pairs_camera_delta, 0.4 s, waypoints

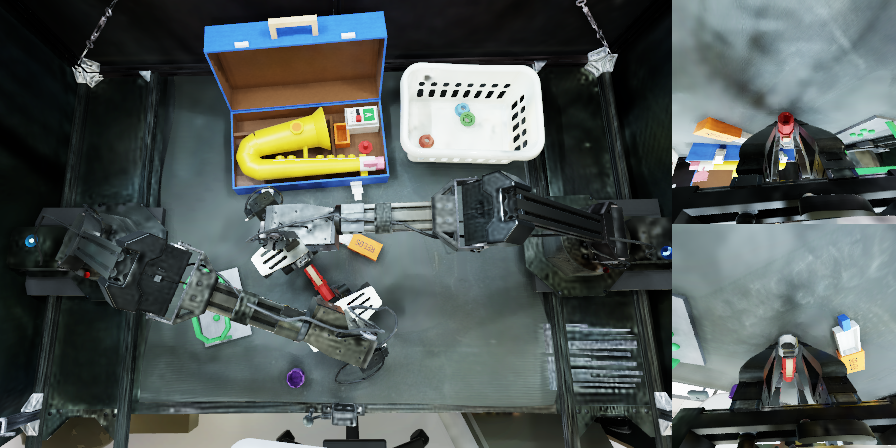R -69 74 843, 10 33 94, 81 -58 12, 27. L -17 141 825, -25 -17 95, -81 57 -11, 22. Camera 860, -2 -22 -98

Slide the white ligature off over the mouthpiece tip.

R: position x=+2 y=+1 z=+4 rotation rx=-0.4 ry=+0.6 rz=-0.2 grip=+13 | L: rotation rx=+0.0 ry=+0.0 rz=+0.1 grip=-22
